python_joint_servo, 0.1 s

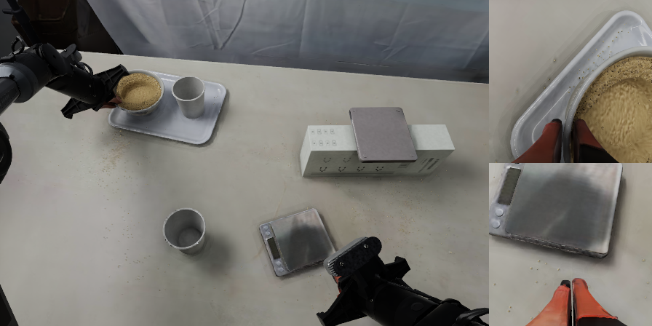R joints 39 78 -15 1 1 0, 194 -144 52, 42 31 -85, 62 -78 2, 2. L joints 11 131 -98 -22 41 -11, 531 369 57, 44 -12 -89, 53 -76 37, 5. Camera 61 7 642, 50 6 -86, 12 -99 0
right.servo_j([0.678, 1.358, -0.264, 0.014, 0.013, -0.005])
right.gripper.move(0.002)
left.servo_j([0.190, 2.288, -1.713, -0.387, 0.715, -0.200])
left.gripper.move(0.005)

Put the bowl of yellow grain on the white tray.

right.servo_j([0.679, 1.363, -0.269, 0.008, 0.005, -0.003])
left.servo_j([0.194, 2.292, -1.707, -0.397, 0.716, -0.197])
left.gripper.move(0.000)
